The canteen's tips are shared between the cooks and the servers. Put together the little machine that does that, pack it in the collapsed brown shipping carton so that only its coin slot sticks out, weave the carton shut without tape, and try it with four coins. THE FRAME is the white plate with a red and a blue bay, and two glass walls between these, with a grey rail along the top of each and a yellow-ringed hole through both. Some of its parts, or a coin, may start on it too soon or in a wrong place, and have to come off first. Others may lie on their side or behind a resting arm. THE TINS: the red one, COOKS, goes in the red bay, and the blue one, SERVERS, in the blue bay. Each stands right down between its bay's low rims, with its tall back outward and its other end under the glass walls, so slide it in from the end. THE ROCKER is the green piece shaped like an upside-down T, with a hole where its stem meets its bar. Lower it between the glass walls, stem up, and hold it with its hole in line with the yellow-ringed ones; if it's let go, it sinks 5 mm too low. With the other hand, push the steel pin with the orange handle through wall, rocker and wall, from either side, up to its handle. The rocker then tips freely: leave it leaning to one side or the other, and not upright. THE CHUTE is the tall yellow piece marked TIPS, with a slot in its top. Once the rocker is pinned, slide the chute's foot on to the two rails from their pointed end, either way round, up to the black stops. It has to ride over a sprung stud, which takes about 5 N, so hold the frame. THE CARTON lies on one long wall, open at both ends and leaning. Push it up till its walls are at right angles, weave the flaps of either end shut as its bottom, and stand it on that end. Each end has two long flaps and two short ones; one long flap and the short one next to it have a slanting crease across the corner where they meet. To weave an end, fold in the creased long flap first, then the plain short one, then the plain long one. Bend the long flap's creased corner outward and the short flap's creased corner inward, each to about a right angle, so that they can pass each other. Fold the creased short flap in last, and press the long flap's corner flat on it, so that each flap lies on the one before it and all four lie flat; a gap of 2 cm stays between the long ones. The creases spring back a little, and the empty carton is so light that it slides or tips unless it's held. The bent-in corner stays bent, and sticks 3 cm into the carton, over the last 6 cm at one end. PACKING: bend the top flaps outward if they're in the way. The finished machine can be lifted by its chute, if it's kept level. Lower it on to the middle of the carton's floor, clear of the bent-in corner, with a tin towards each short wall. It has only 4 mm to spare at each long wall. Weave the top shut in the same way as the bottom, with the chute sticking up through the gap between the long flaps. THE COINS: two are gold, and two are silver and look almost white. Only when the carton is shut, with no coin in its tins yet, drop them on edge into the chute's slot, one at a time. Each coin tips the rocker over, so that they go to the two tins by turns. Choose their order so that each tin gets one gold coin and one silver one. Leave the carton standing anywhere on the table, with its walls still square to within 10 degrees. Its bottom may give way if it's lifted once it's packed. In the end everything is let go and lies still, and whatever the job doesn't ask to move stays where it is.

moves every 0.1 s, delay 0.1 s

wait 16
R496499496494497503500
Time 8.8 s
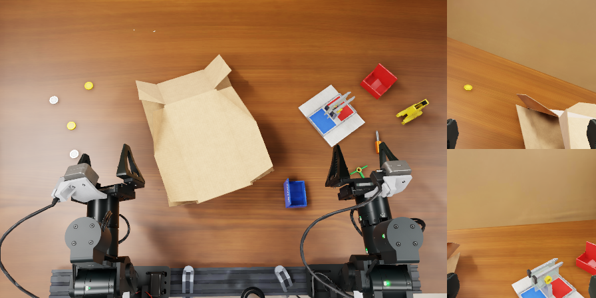C573 R568675313490500599599514510093 L444678307492506599594466510093

R492499492488495506500
R484488486483491510488
R479475482481489514488
R474476478477491514483
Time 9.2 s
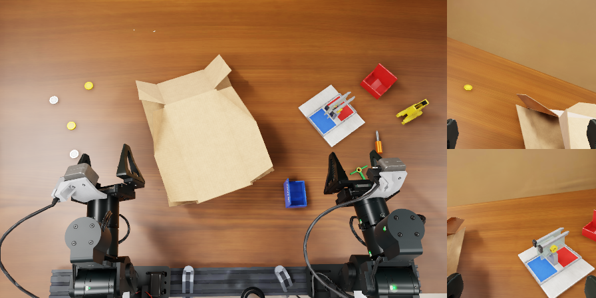C573 R566681309485522596597520511084 L444678307492506599594466510093

R470480476475494513489
R469491474473501507481
R475502475472509500486
R480517474476514489479
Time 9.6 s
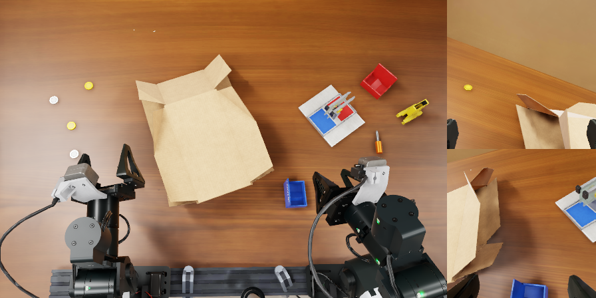C573 R554682299468551580593532516064 L444678307492506599594466510093

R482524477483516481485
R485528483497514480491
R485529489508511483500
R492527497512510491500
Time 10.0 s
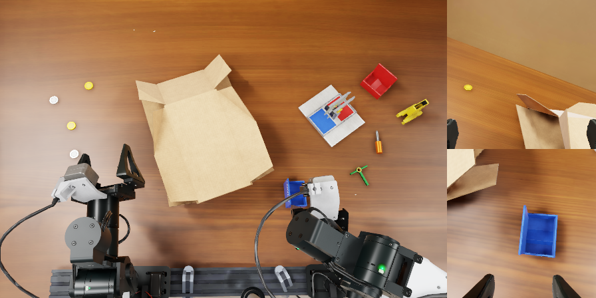C573 R542698284486581557599507514042 L444678307492506599594466510093

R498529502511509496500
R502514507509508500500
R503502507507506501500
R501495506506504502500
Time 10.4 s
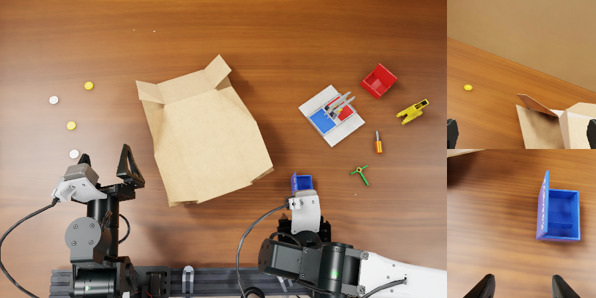C573 R541708282496579561599497510042 L444678307492506599594466510093

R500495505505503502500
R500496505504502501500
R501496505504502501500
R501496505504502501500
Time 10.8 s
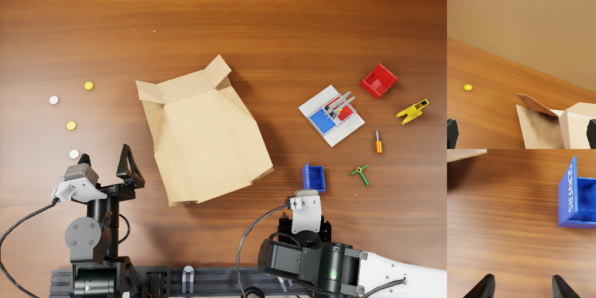C573 R541707282497578562600498508042 L444678307492506599594466510093

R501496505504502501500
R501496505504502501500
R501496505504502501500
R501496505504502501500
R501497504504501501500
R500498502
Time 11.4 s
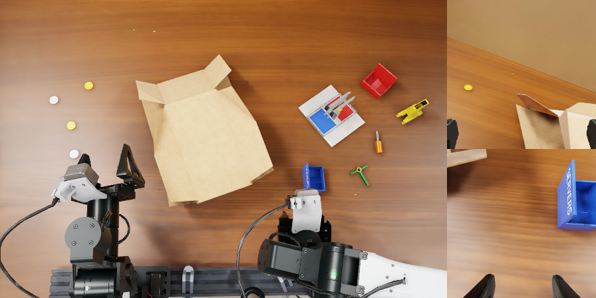C573 R541707283497577564600498507042 L444678307492506599594466510093

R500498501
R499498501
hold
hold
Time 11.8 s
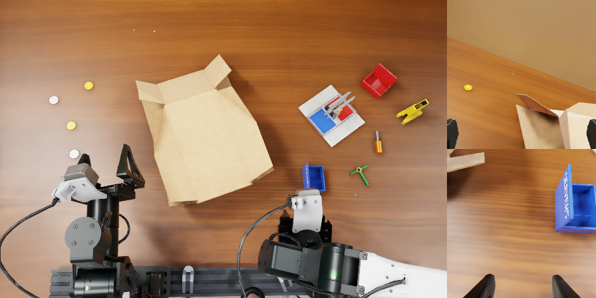C573 R541707283497576565600498507042 L444678307492506599594466510093

R508493508501501500500
R517487516502502500500
R522484520502502499500
R521487517501499497500
R516493512499496495500
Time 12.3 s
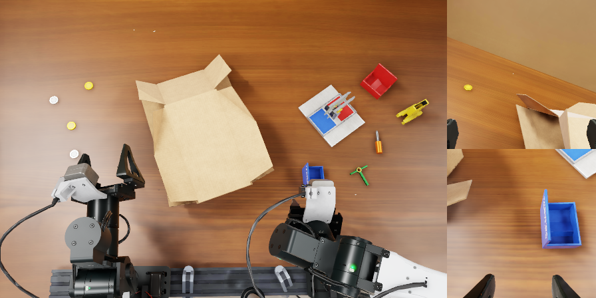C573 R546702289499573569600503499042 L444678307492506599594466510093

R510498509498495496500
R506502508497495496500
R504505506497495497500
R500507504497494497500
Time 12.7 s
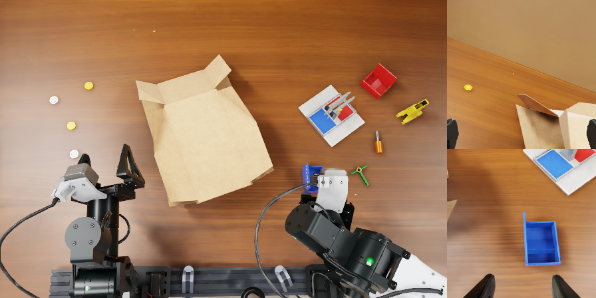C573 R551699294501571570600502497042 L444678307492506599594466510093

R498509503497494498500
R497510503497495499500
R497510502496495499500
R497509502496496499500
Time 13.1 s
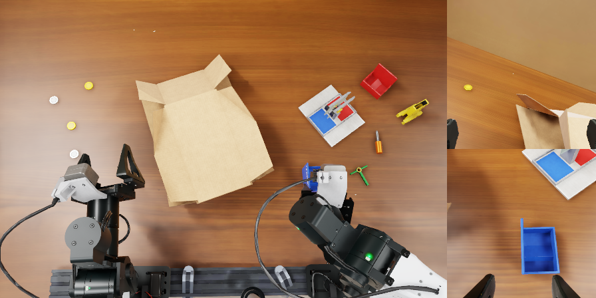C573 R552701296501571570600500499042 L444678307492506599594466510093

R497509501497496499500
R497508500497496499500
R497506498497496499500
R497504498497497500500
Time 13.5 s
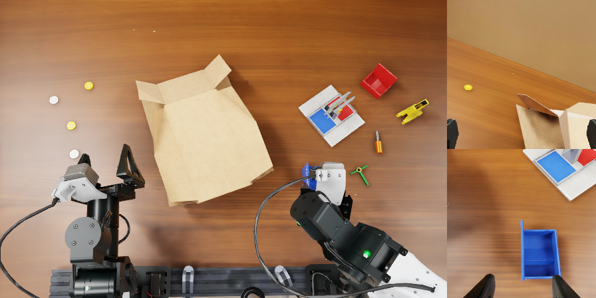C573 R552703298500571570600500499042 L444678307492506599594466510093

R497504498497497500500
R497504498497497500500
R497503498497497500500
R497503498497497500500
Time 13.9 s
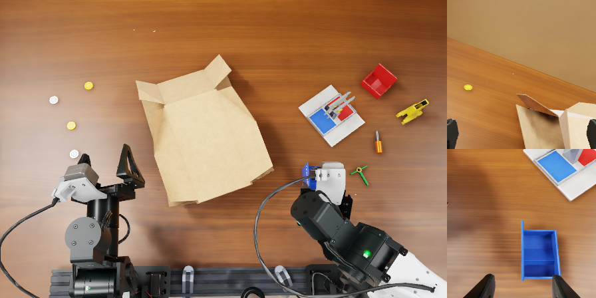C573 R552703298500571570600500500042 L444678307492506599594466510093

R497503498497497500500
R497503498497497500500
R497503498497498500500
R496503498497498500500
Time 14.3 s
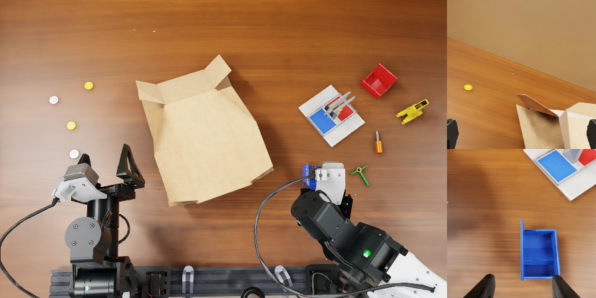C573 R552703298500572570600499500042 L444678307492506599594466510093

R496503498497498500500
R496502498498498501500
R496501498498498501500
R497501498498498501500
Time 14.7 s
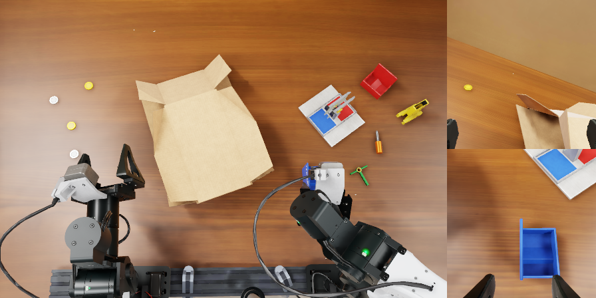C573 R552703298501572569600498500042 L444678307492506599594466510093

R497501498498498501500
R496501498498498501500
R497510502498497501495
R497518505498498501495
R499524504497497500500
R499520500496496498500
R498516499496496499500
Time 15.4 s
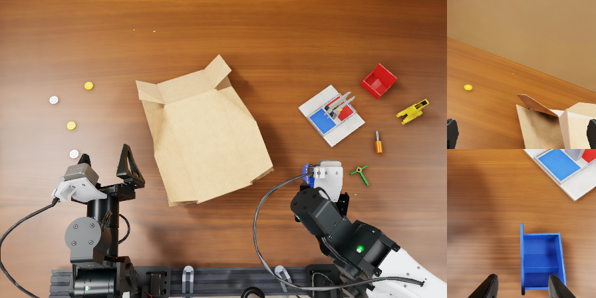C573 R552707300500571571600501499037 L444678307492506599594466510093

R497513501497496500500
R498514500497497500500
R498514500496496499500
R497513500496496499500
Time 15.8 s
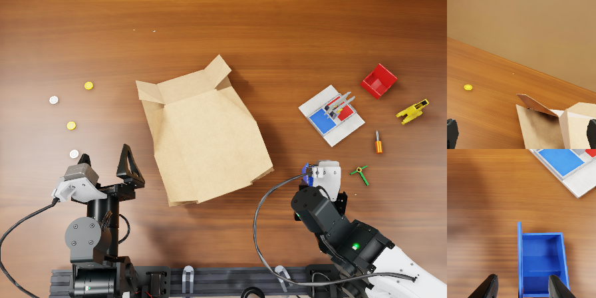C573 R552711301501571570600500499037 L444678307492506599594466510093

R497512500497496499500
R497512499497496500500
R498510499497497500500
R497507498497497500500
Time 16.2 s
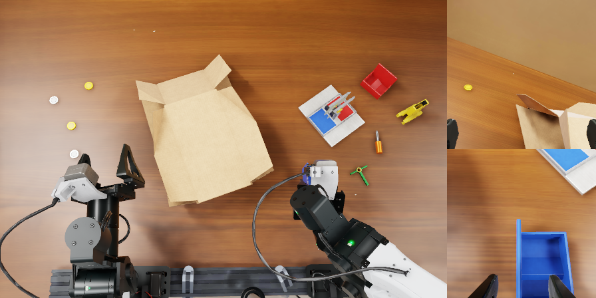C573 R552714302501572570600499500037 L444678307492506599594466510093

R497505498497497500500
R497504498497497501500
R496504498497497501500
R496503498497497501500
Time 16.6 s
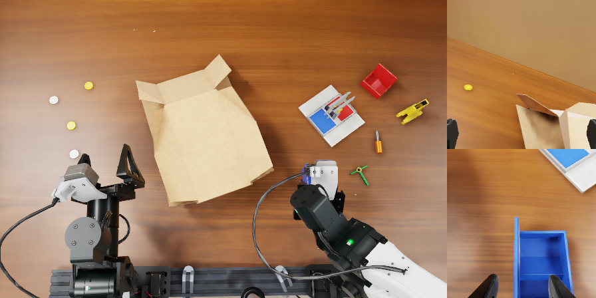C573 R553715302501572569600499500037 L444678307492506599594466510093

R496503498498497501500
R496503498498497501500
R496503498498497500500
R496502498498497500500
R496502498498497501500
R496502499498497501500
R496502498498497501500
R496502498498497501500
R496502498498497501500
R496502498498497501500
R496502498498497501500
R497502499498498500500
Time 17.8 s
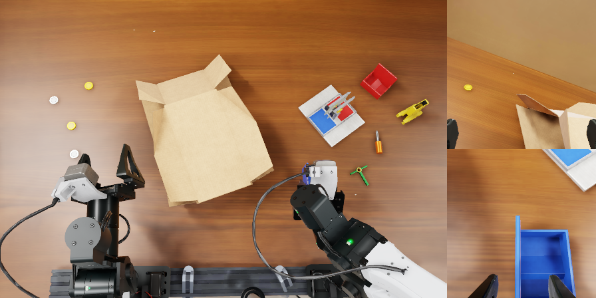C573 R552715302501572569600499500037 L444678307492506599594466510093

R498501499
hold
hold
hold
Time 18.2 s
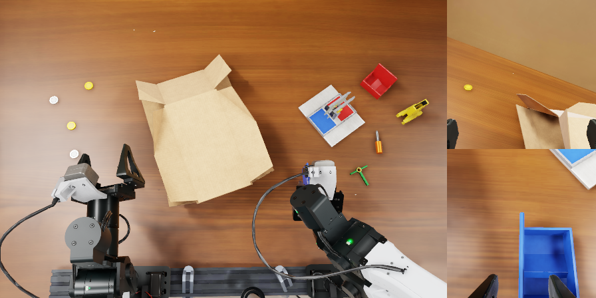C573 R552716301500573568600499502037 L444678307492506599594466510093

R499500500500499500463
R499499500500499500463
R499499500500500500487
hold
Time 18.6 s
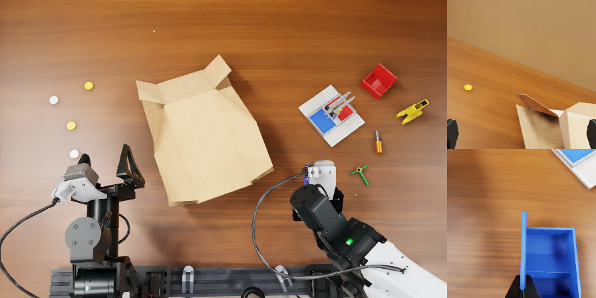C573 R552716301499573568600499502003 L444678307492506599594466510093

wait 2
R497473504503500503498
R493448508506500506498
R490439512508499507498
R489441515508499507498
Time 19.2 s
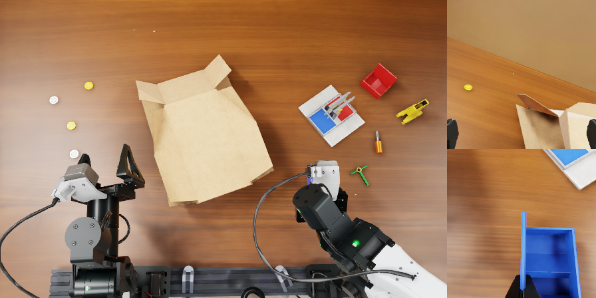C573 R552709301499574568600499502003 L444678307492506599594466510093

R497462516504495503498
R500474522503490501498
R501485530502483499498
R498493536501475497498
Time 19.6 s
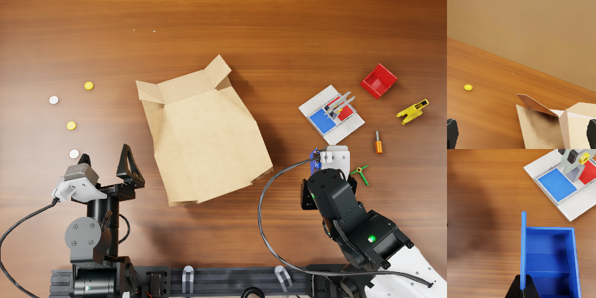C573 R553699307496571570600502503003 L444678307492506599594466510093

R497502543499466496498
R496507548499458496498
R492505545500456499498
R487501539502457501498
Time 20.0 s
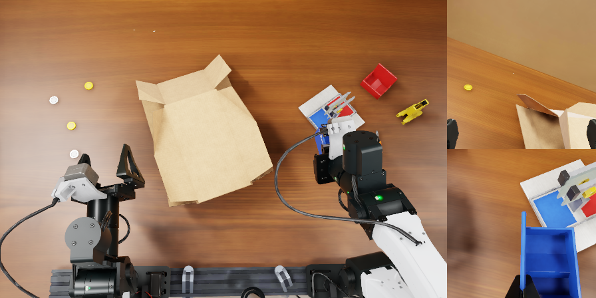C573 R559704321485575564597500523003 L444678307492506599594466510093

R484498532505463502498
R486498528507470503498
R488506519507480503498
R491513512506487503498
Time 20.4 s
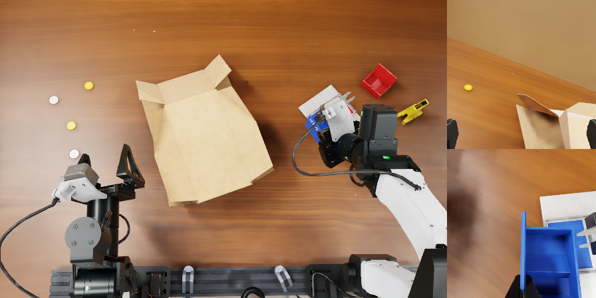C573 R558709330466576555586501551003 L444678307492506599594466510093

R492508506504492502498
R495507498501495502498
R495503497501496502498
R496501498501497502498
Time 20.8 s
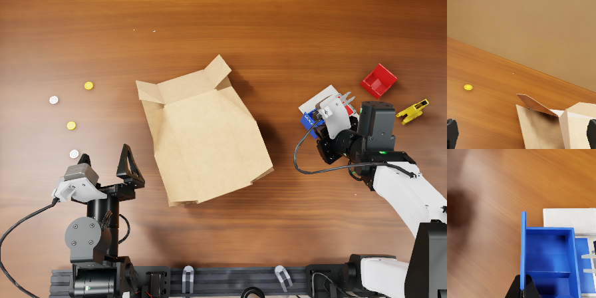C573 R557712333462574556582499557003 L444678307492506599594466510093

R496501498500497502498
R497501498500498502498
R497501498500498502498
R497501498500498502498
R497501498500498502498
R497501498500498502498
R497501498500498502498
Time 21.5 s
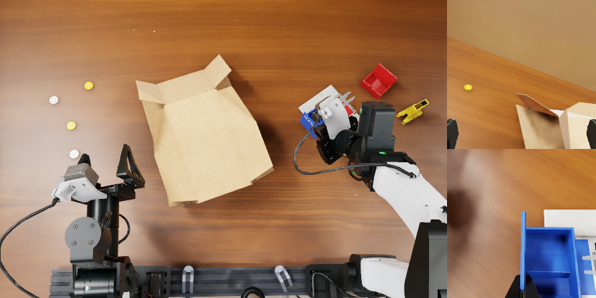C573 R556712333462574556582499558003 L444678307492506599594466510093

R497501498
R498501499
hold
hold
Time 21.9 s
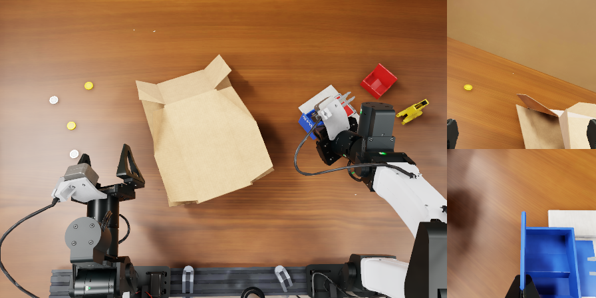C573 R556712333460573555581500559003 L444678307492506599594466510093

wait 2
R503506499499500500498
R505512499497500500498
R505511499
R502505500
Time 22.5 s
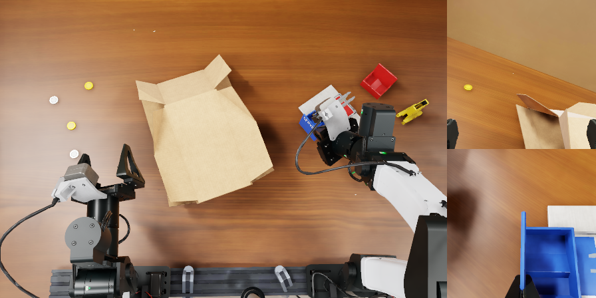C573 R557714333459574554581501559003 L444678307492506599594466510093

R501503499
R501503499
R506503502
R511503506
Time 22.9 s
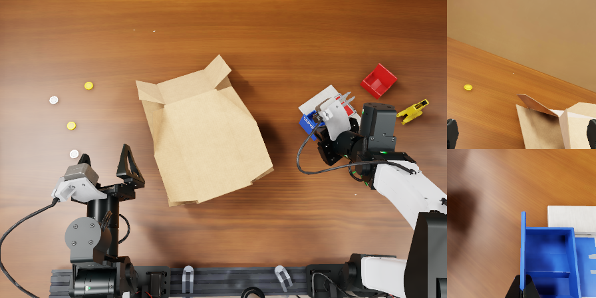C573 R557714333459573554580501559003 L444678307492506599594466510093

R515503509
R517503510
R513503507
R512503507499501497498
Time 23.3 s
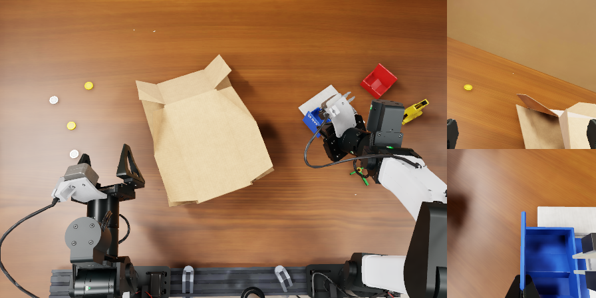C573 R559714335457572554580503560003 L444678307492506599594466510093

R512503507499502497498
R514503508499502497498
R513503507498502497498
R512504504498502497498
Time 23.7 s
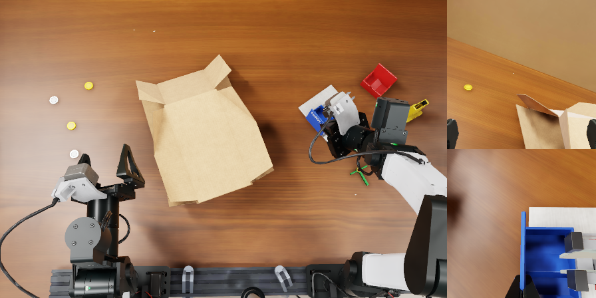C573 R562714336456572554580503560003 L444678307492506599594466510093

R510505501498502497498
R510505500498502497498
R509506499498502497498
R508506499498502497498
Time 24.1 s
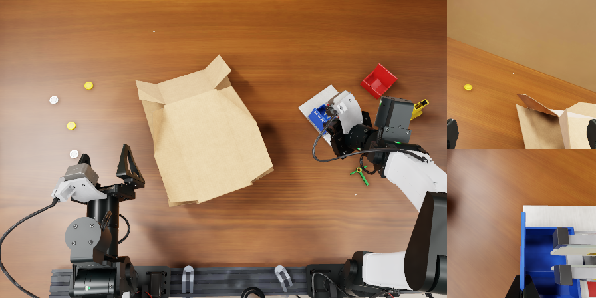C573 R563714337457572554580503560003 L444678307492506599594466510093

R506504499498501497498
R505504499498501497498
R505503499498502497498
R505503500498502498498
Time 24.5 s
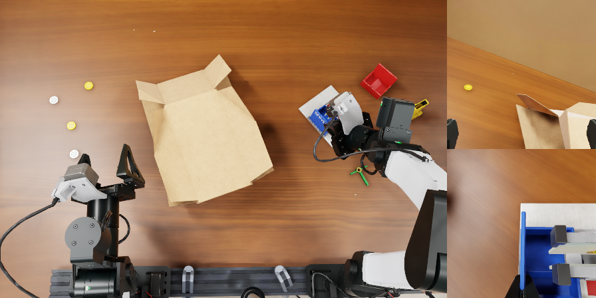C573 R564715337457572554580502560003 L444678307492506599594466510093

R505503500498502498498
R505503500498502498498
R505503500498502498498
R505503500498502498498
R505503500498502498498
R505503500499502498498
R504502500
R503502500
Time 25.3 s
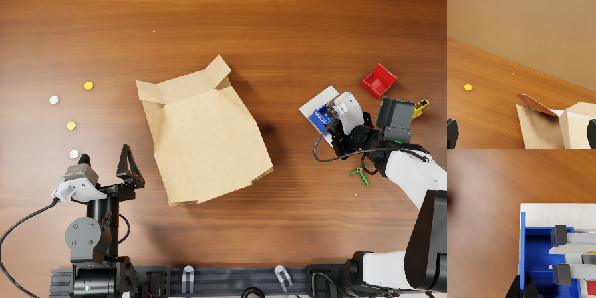C573 R564715336457572554580502561003 L444678307492506599594466510093

R503502500
R503502500
R503502500
R503502500
R503502500
R503502500
R503502500
R503502500
R503502500499502499524
R502502500499501499524
R500500500500500500516
R494494501502498503500
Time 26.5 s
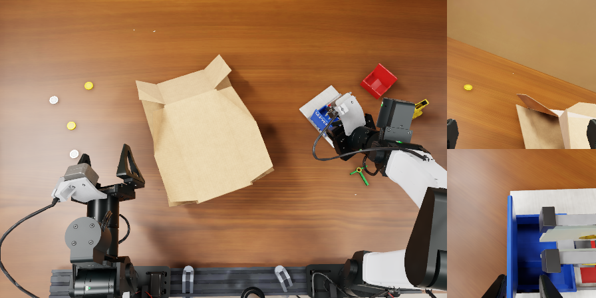C573 R567717336463576553582500557025 L444678307492506599594466510093

R491492502503497504500
R490492502503497504500
R494473501505496504500
R498453501508496503500
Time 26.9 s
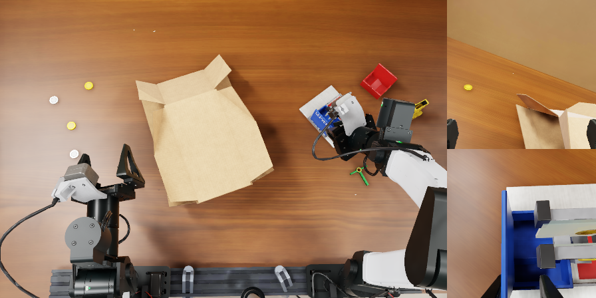C573 R568717336464577552583500556025 L444678307492506599594466510093

R503443497510496503500
R507436501515495502500
R510450502511493503500
R511463506508491504500
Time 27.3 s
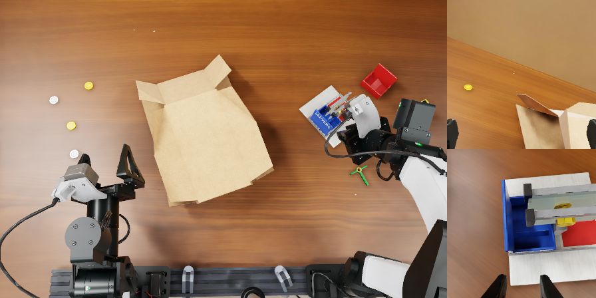C573 R573708330467579551585502553025 L444678307492506599594466510093

R515470519508489503500
R518475529509488502500
R528479539508487502507
R537480546508486502507
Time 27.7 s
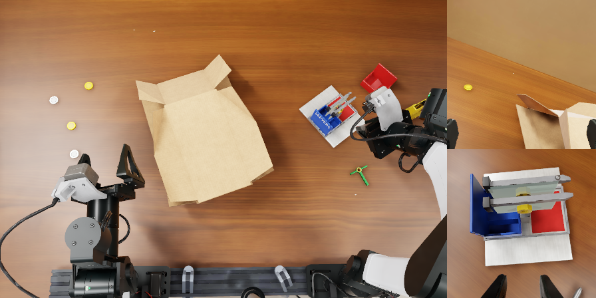C573 R584705333467581548584503554027 L444678307492506599594466510093

R544481552508486501508
R545481553509485500505
R542481552510485500505
R540482551510486500500
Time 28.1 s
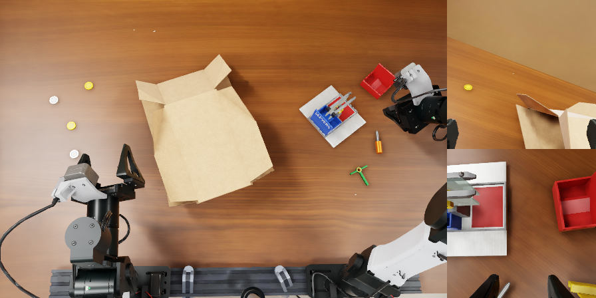C573 R600705344465584542582506557036 L444678307492506599594466510093

R528484544511488501500
R518486538511489501500
R500493531510491502500
R489500529510493503500
